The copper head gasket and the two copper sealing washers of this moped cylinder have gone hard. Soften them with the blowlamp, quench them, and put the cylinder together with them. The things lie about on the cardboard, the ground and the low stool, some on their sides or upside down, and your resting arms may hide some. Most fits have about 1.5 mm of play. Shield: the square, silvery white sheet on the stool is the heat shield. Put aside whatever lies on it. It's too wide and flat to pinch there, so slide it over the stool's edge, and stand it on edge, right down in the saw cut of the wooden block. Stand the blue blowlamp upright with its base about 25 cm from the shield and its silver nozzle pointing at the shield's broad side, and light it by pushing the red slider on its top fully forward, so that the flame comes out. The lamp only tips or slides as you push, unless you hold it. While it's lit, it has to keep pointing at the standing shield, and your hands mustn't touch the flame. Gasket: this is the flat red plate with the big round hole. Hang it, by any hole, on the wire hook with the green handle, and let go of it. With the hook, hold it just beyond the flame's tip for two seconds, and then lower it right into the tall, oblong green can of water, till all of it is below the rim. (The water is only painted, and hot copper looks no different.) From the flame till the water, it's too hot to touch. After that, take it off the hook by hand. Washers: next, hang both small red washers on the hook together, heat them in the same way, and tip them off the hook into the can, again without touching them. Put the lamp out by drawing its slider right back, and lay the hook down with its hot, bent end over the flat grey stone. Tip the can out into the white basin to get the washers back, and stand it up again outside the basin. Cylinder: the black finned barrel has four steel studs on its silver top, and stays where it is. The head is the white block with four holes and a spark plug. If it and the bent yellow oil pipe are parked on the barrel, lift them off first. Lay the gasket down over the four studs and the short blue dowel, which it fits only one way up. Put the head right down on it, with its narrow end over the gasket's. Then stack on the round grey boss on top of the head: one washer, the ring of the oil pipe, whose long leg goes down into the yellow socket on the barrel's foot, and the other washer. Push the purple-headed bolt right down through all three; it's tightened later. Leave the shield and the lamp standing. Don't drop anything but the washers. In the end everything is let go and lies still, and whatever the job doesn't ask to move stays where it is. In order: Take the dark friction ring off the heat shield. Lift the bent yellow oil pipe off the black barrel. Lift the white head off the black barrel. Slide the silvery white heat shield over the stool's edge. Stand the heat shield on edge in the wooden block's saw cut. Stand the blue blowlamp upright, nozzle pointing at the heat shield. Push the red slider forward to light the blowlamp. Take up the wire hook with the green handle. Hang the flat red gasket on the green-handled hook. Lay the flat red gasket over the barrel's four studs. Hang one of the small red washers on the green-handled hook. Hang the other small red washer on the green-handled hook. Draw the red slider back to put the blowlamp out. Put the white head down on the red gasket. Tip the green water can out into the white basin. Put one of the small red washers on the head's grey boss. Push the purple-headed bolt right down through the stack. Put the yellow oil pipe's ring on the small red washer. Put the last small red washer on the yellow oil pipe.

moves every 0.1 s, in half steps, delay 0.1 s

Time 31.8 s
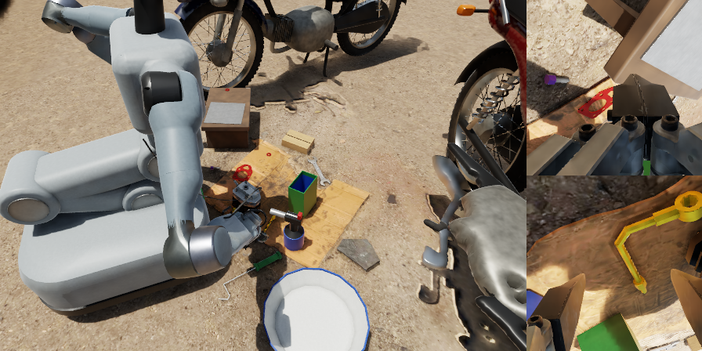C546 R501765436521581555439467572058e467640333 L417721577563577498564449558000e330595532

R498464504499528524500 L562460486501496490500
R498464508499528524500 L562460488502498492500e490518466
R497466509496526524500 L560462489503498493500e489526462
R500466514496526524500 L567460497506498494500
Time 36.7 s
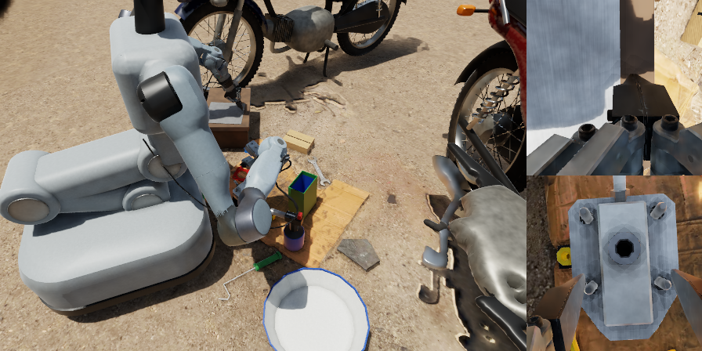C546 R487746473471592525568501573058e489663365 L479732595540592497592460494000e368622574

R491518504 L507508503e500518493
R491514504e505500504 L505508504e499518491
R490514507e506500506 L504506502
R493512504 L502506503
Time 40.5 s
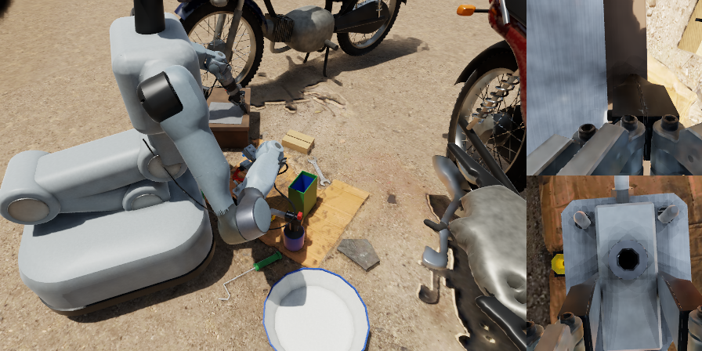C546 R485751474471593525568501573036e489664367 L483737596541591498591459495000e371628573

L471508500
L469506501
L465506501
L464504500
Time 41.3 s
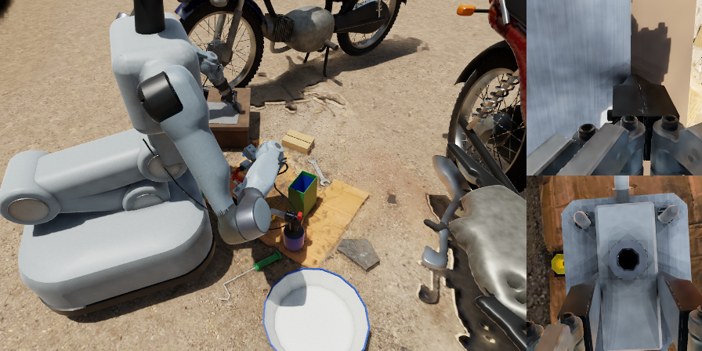C546 R485751474471593525568501573036e489664367 L473737597542591498591458494000e365623571

L476506499
L480506499
L482506498
L479506497
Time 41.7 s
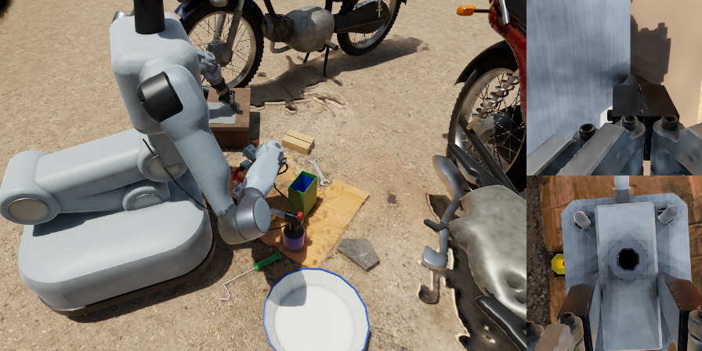C546 R485751474471593525568501573036e489664367 L470737597542591498591458494000e363621571

L476506496
L477506498
L484506498e498488504
L489506498e502490506
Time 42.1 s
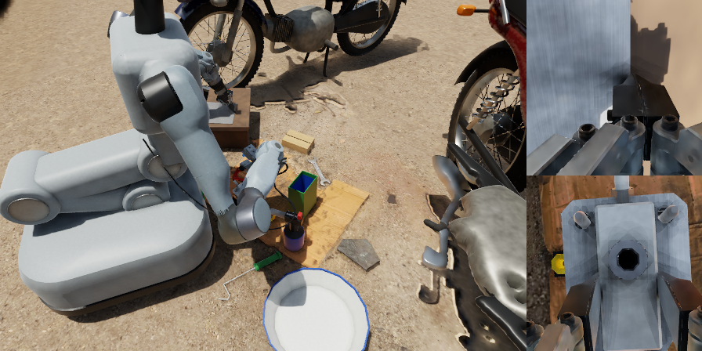C546 R485751474471593525568501573036e489664367 L468737597542591498591458494000e362621570

L491508497
L492508498
L500500500500500500500
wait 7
R500492500
R500484500
R502472499 L490500499
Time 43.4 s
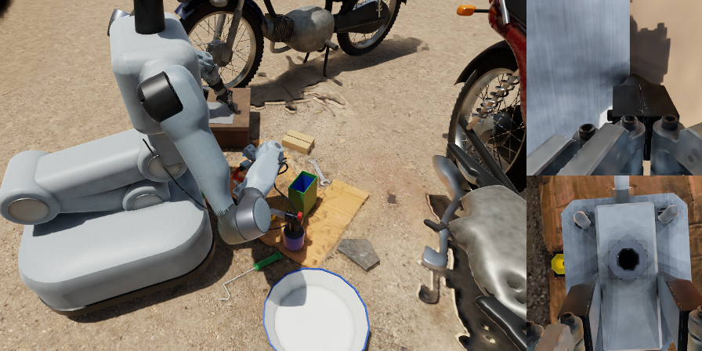C546 R485751474472593525568501573036e489663367 L468737597542591498591458494000e362619570

R502462499 L479500501
R502460499 L472474501
R503460501 L467448500
R503466501 L478430500503498493540
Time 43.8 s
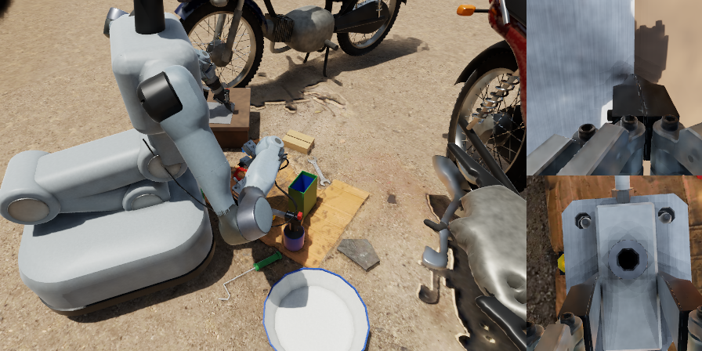C546 R485744474471593525568501573036e490662366 L462732598541591498591459494000e357617567

R502470499 L490424499504494488540
R502472499 L491422497504492488533e450482454
R502478499 L497446499503496491514e472478475
R502478499 L499446498503496491500
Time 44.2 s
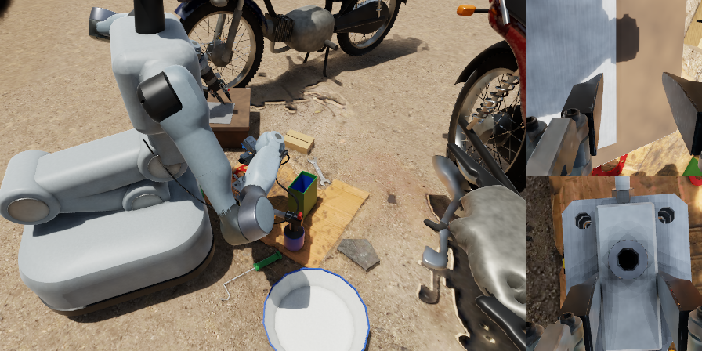C546 R486740473471593525568501573036e491661365 L459719598547588502588453497040e348614558

R502474499e517484493 L496434498504492488500
R503470501e522482493 L495422496505492485500
R510480501 L499446496504496488500
R514450503 L487436494505492482500
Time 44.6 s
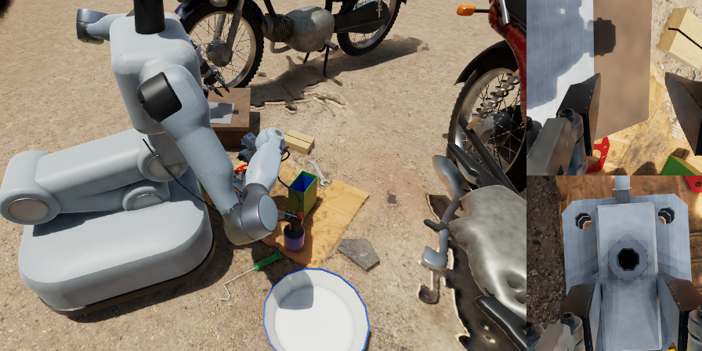C546 R485736474471592525568502573036e494659365 L458707597554584507584446500041e340612547

R513418501 L475414490510486475500e445482402
R523406514 L462432489510484475500e449476397
R529416519502498496490 L461462485507488478500
R528430517e552464514 L461480487505488482500
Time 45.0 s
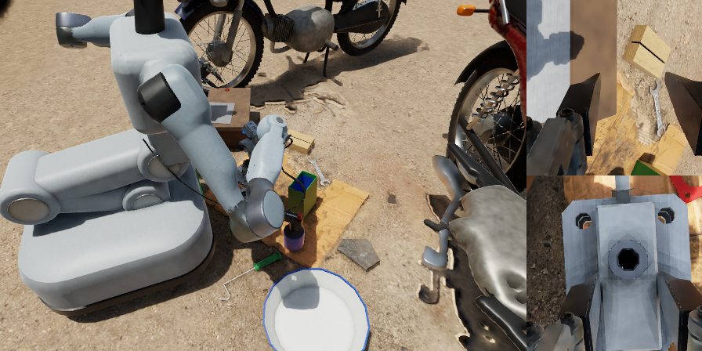C546 R486721474470592523567503574036e499655366 L451694596566573517573432505041e332610529

R533454529501500494490e555466522 L453484483507486478500
R543480529500498493490 L442486481509484473500e479486394
R547502539 L436500479505482475500e488480408
R549514542498500497490 L437508484506484480500
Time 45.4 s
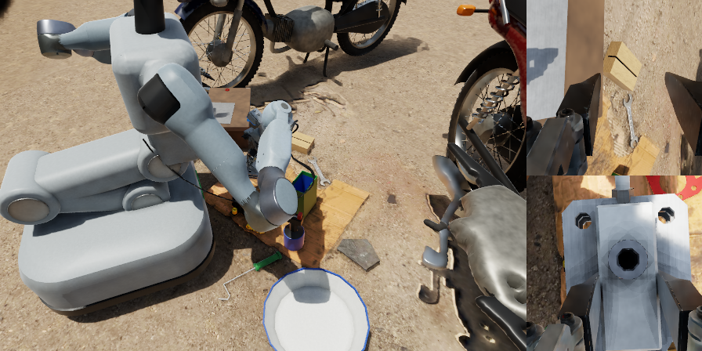C546 R493716480471593524566501575036e507652371 L440691593575559529560420507041e328610510

R551526541e538486547 L441514483506484477500
R551532541498498497490e538480544 L442516485506484477500e501496447
R554540534497498495490 L441526483505482475500e501494468
R548542538 L433536482506482477500
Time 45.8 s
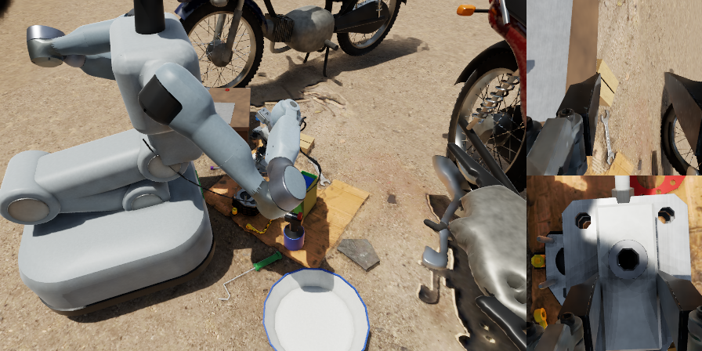C546 R501723489473594522565501576036e512651381 L429693590581543541543410508041e328610497

R544546534 L433546482506482477500
R544548531498500497490e516496540 L442546488506484477500e508536487
R537554524e514494536 L450554490505484478500e508538512
R534558519 L456566488504486481500
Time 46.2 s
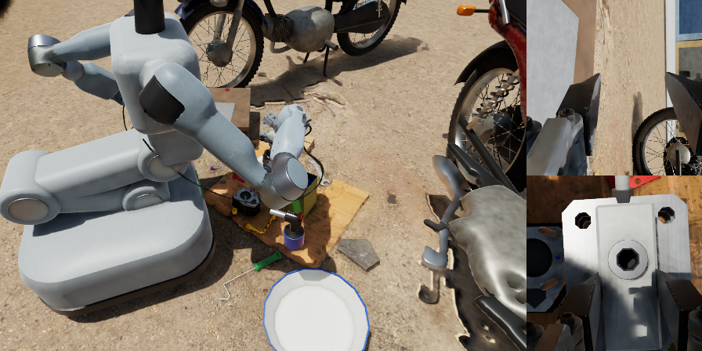C546 R507733496474594522564501577036e513653389 L416701587581526552527404507041e330617493

R524564511 L470572491505488482500
R517566508498500497490 L481576496505488485500e523572521
R512568504 L488576500503490486500e524570532
R510566505 L492578498504492488500
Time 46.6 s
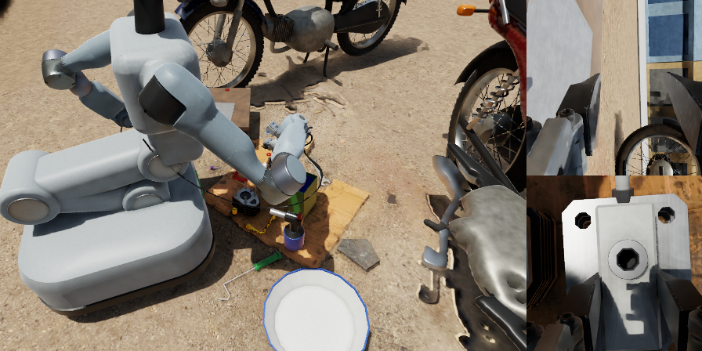C546 R510747498475594521564500577036e513655394 L411714586579515559515401505041e334629495

R510540501 L494548499503494493500
R509534499 L497542499501494494500e519538521
R509536503 L496542501503496491500e521542529
R507540500 L501548497502496492500
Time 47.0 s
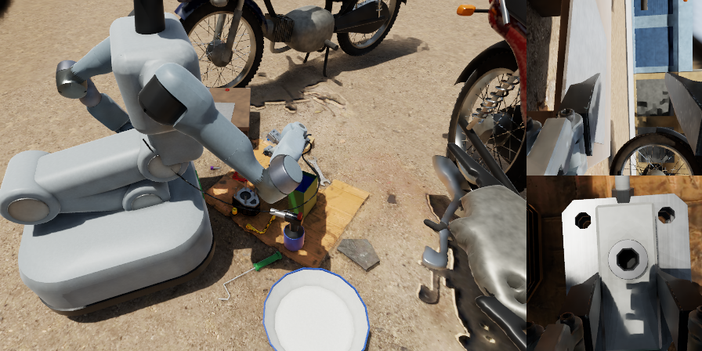C546 R511756499475595521564500577036e511658398 L410723585578508562508400503041e338639499

R508524497 L498530501
R507518500 L500522500501498497500
R507518503 L500522500501498494500
R506518501 L502524499501498494500e518526517
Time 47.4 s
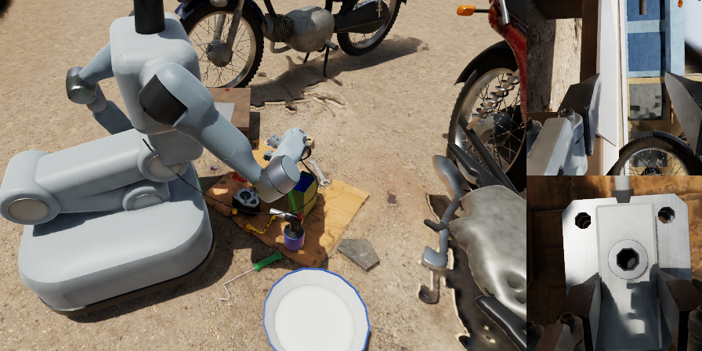C546 R511761499475595520564501577036e509659400 L409729586577506564506400503041e342645501

R506514498 L502520499e514520517
R507512500 L502516499501498497500
R506512501 L501514502
R507512503 L501514502501498494500
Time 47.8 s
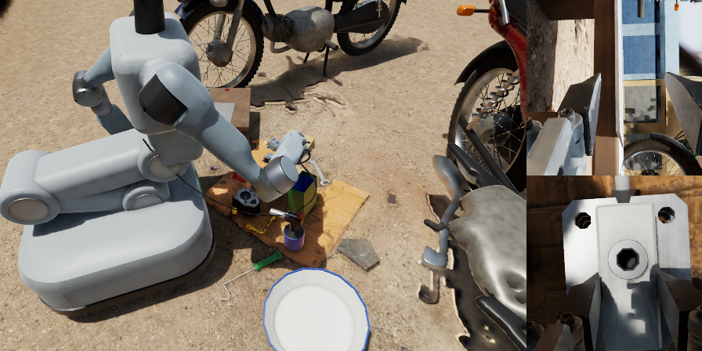C546 R511765498475595520564501577036e508660401 L408733585576504565504400502041e345649503

R508510502 L501514502
R507506500 L503510501
R507500500 L503504501
R506498501 L504500499
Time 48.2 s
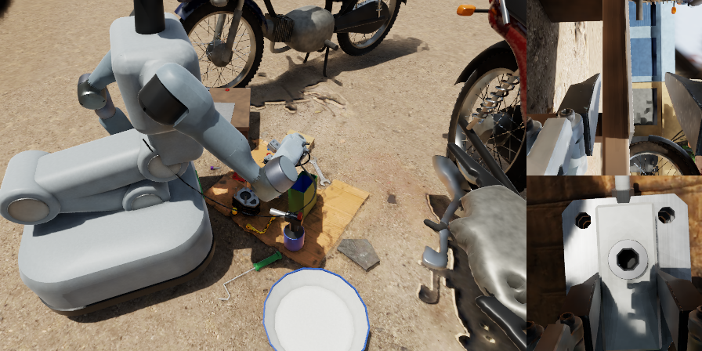C546 R511766498475595520564501577036e508660402 L408735585575503566502400502041e347652504

R507496503 L506498501
R507496503 L506498501
R507496503 L506498501
R507496500 L506498501
R507496500 L506498501
R506496501 L506498501
R506496501 L504498499
R506496501
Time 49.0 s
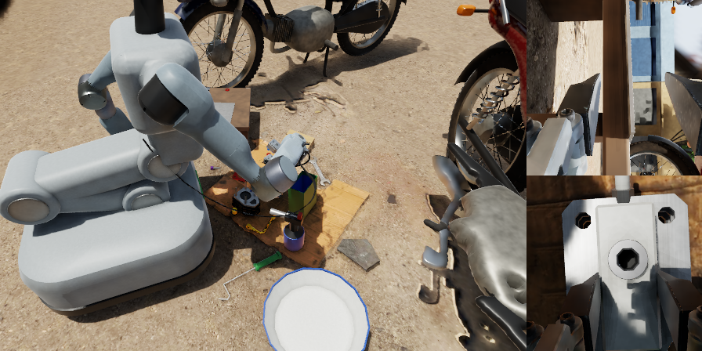C546 R511766498475595520564501577036e508660402 L408735585575503566502400502041e347652504

R506496501
R506496501
R506498501
R504500499
hold
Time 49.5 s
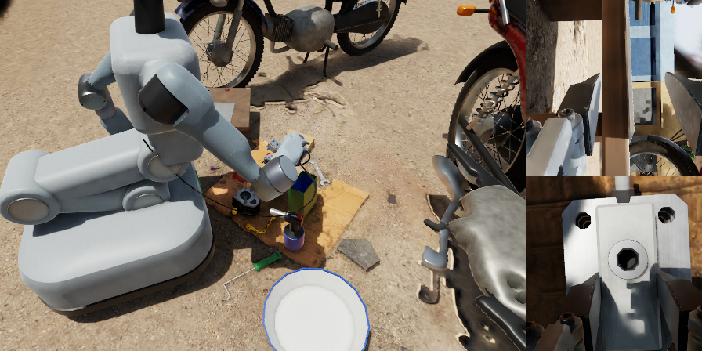C546 R511766498475595520564501577036e508660402 L408734585576503566502400502041e347652504

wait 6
R500504500
R500508500
R498510501
R495510503
R492512503
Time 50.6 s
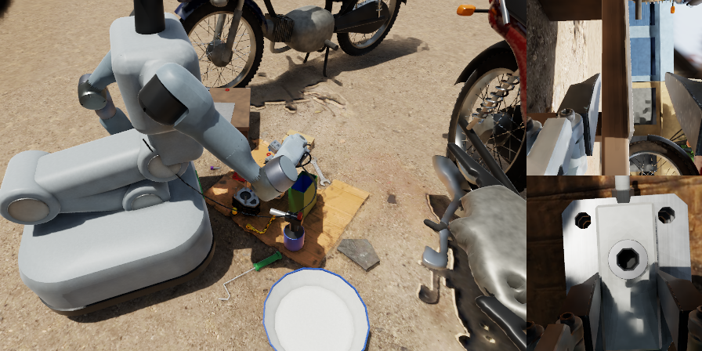C546 R512767498475595521564500576036e508660402 L408734585576503566502400502041e347652504

R493512500
R493512500
R493512500
R491514501
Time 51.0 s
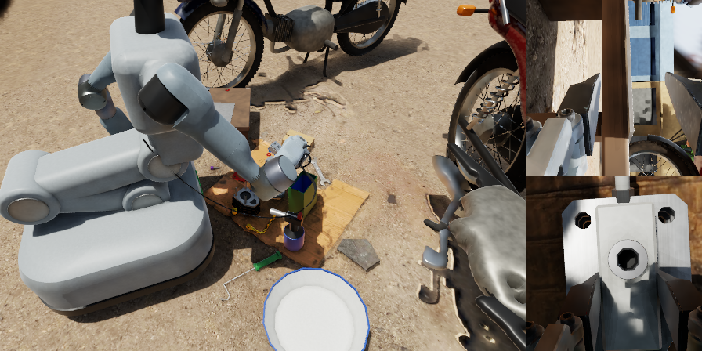C546 R513769498475595521565500576036e507661403 L408734585576503566502400502041e347652504

R491514501
R491514501
R500500500
R500500500
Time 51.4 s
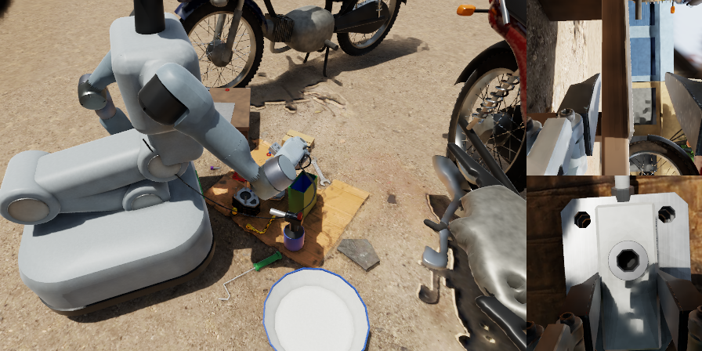C546 R513771499475595521564500576036e507661404 L408734585576503566502400502041e347652504

hold
hold
R495500503500500500520 L515502519500498500500
R495500503500500500520 L530502535499498498500
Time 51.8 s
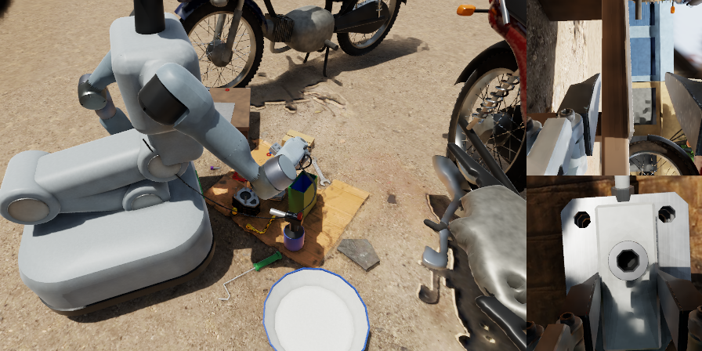C546 R513771498475595521564500576037e507661404 L409735586575503566502400502041e348652504

R496500501500500500517 L526498529
R496502498500500500506 L523496523
R496502498 L521502522
R497504495 L526498526
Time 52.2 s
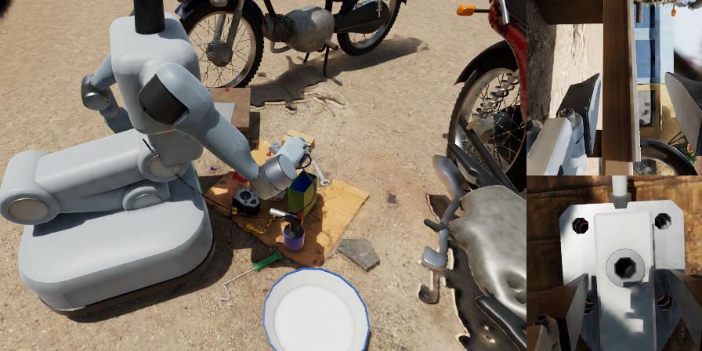C546 R513770499475595521564499577054e507661404 L415735592575502566501400502041e349654506

R498504494 L521498522
R498504494 L516498518
R498504494 L513500516
R497504495 L512500514
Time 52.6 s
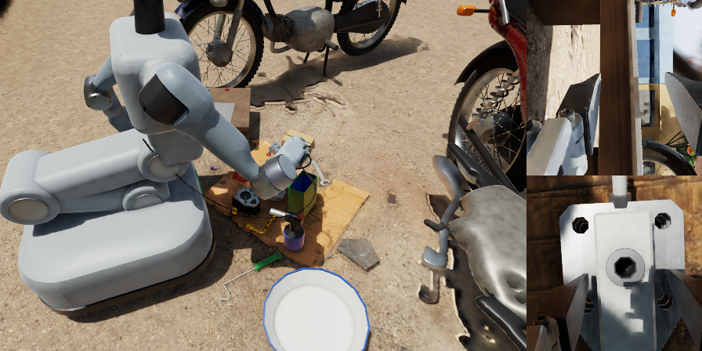C546 R513770499475595521564500577054e507661404 L418735594575502566501400502041e350655507

R498504497 L509500513
R496504498 L509500513
L510500512
L505498508e497496514
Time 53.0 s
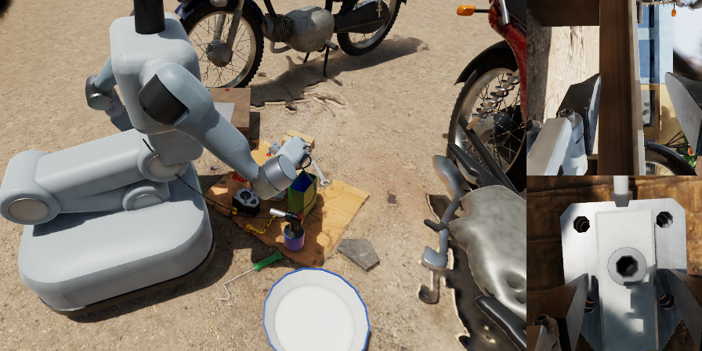C546 R513770499475595521564500577054e507661404 L421735596575502566501400502041e351655509

Re507494500 L502498506500498500460e496494512
Re507494500 L502502499498500501460
R505500497 L498502497498500501471
R505500497 L496502501500500500491
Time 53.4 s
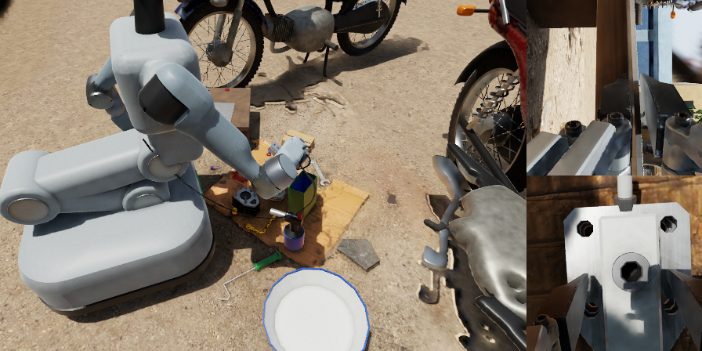C546 R512771499475595521564500577054e508661404 L421734597575502567501400502003e351655510

L496502501
hold
hold
hold
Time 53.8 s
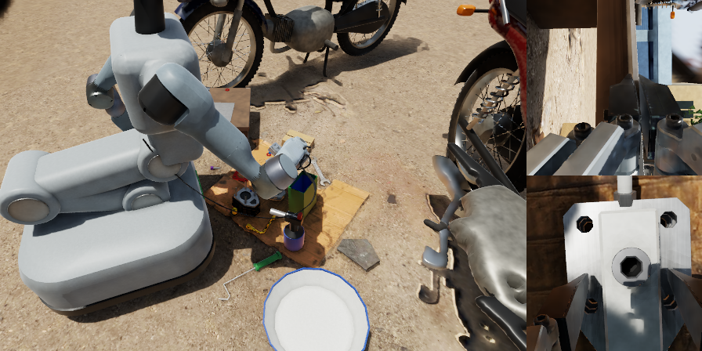C546 R513771499475595521564500577054e509660403 L421734597575502567500400502003e351655510

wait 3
R506470494
R513442487502496499500
R516446495
R511432495508486490500 L502466499499502503497
R507410486509476485500 L503432498
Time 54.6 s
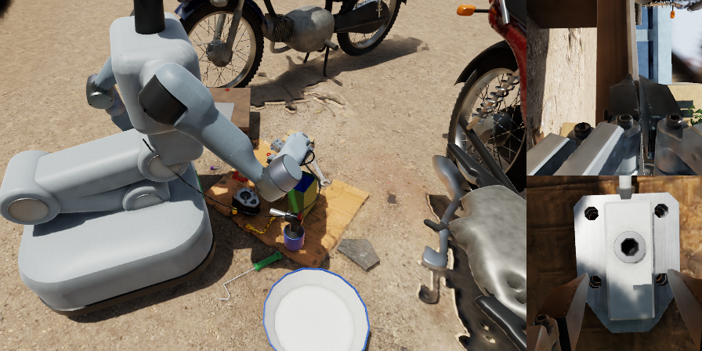C546 R515760496477595521561497579054e512656396 L421734597575504566502400503003e348653510

R507402486512470482500 L527420487508510505497
R502406492514468481500 L552426478513518508497
R498416487512468482500 L563448473514522510497
R497422485512470482500 L561464472514522510497
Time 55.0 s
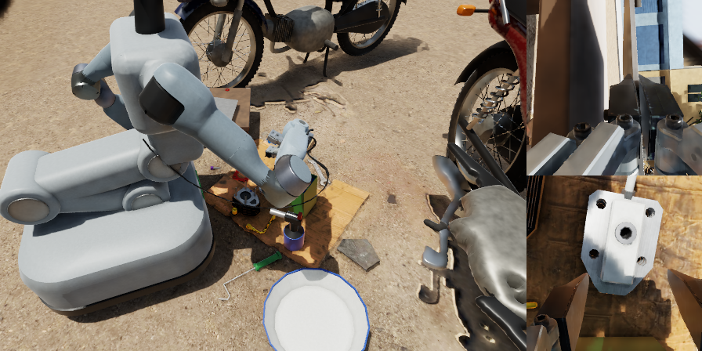C546 R517742492485596525542483589054e516648386 L428722593581506559509400497003e341644510

R498448489508480487500 L545480480510514508497
R498450482508478487500 L546480479510516508497
R503442472511470483500 L558480472513522513497
R504460481507482488500e496484464 L543480482509514506497
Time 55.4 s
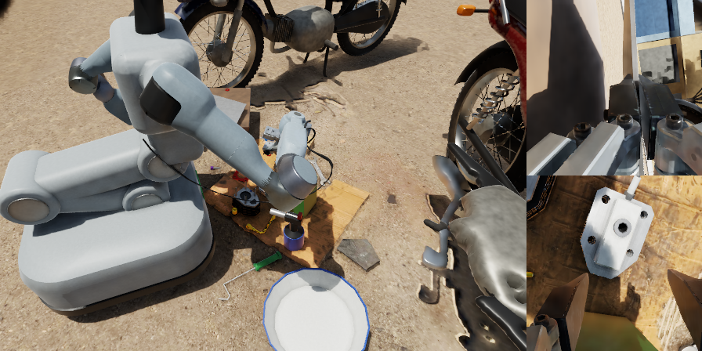C546 R519730487491595529522473594054e518642376 L438720587587510547518402487003e339640515

R503464479507482488500e491486461 L546480482510514505497
R504456466512472485500 L558484476514520510497
R513452451514470481500 L573478473517526511497
R514454448513470480500 L575478475517526511497
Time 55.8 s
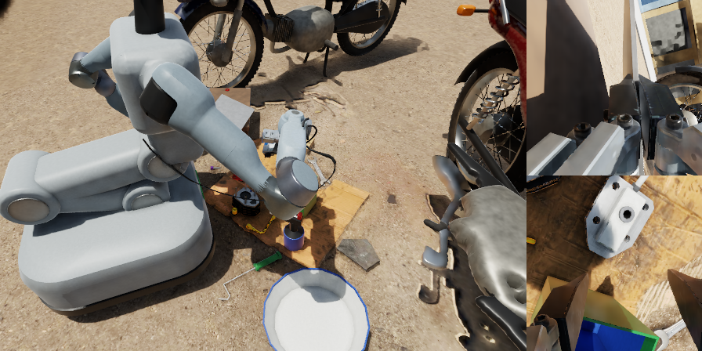C546 R521723480496594535504465594054e516636365 L448719583592513537523405477003e339638520

R510462443511468481500 L573482476515524509497
R509466441511468483500 L574480478517526508497
R510470439510470482500 L577482478517526508497
R513470439511470481500 L577480483519526507497
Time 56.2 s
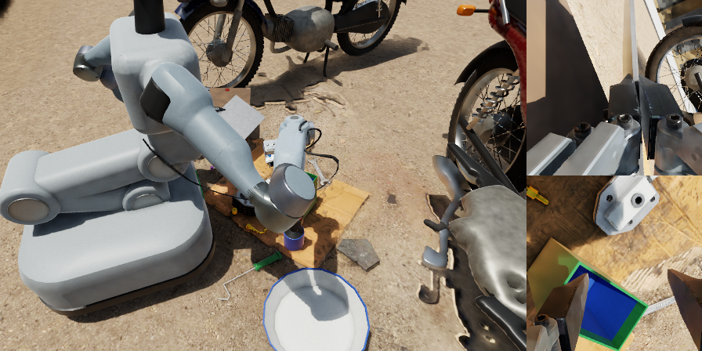C546 R524716468500591542477459588054e510626350 L461718578596519522526411462003e341636530

R508474440512470482500 L577480483519526507497
R512478437510470482500 L578482485520528508497
R509482437510470482500 L579480486522528507497
R509484437511470483500 L579482486520528506497e533506550
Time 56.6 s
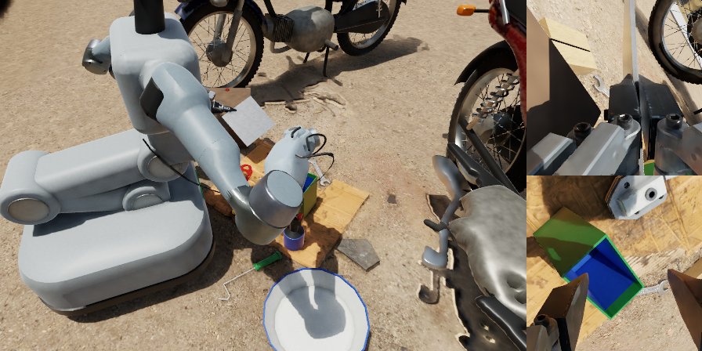C546 R528710456503586550452457576054e501616338 L475718575596526506525420446003e346636542

R509488434511470483500 L579484486520530506497e537508550
R512488435510470482500 L580484491522530507497
R513494432508472483500 L577482497524528508497
R514496434509472485500 L574484497523530506497
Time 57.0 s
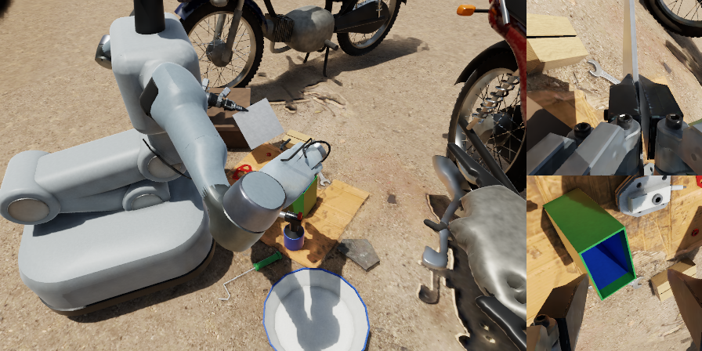C546 R530707444502581558430459558054e492607329 L489717573594534491518431430003e355636554

R516500432511472483500 L576486496523530506497
R517502431510472482500 L575486501525528505497
R515506435508476483500 L569486503525526505497
R515506442507478486500 L563488504522524505497
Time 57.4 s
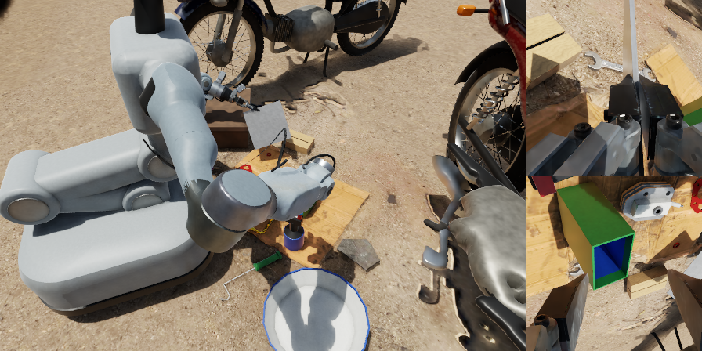C546 R533706432499576565414466538054e486601326 L502717572588543478505445416003e366636565

R514510441507476486500 L562488507522524505497
R517514439510474482500 L562490507522526505497
R516526440510472482500 L564488511525526505497
R513534444508472483500 L564488513527526504497
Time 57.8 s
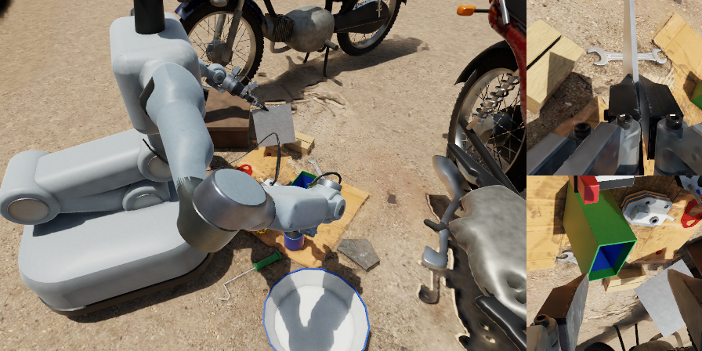C546 R536707421494571571404476516054e484600325 L512719574580553470493460409003e377636572

R511546455508472483500 L561488513527526504497
R510554460510472482500 L559492514528526506497
R506566470511474483500 L557492518528526506497
R507574471509474485500 L557492518525524505497
